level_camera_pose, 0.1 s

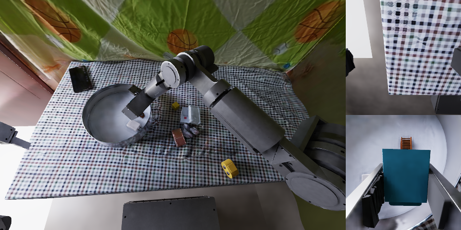R -105 473 293, -41 87 28, 56 0 83, 32. L -492 476 119, -1 100 -2, 100 1 7, 96. Camera 580, 7 88 47, 100 -7 0
R474618323459587528556500583032 L377619280499600498600501507096

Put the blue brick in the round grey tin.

R473621323459586529557500582027
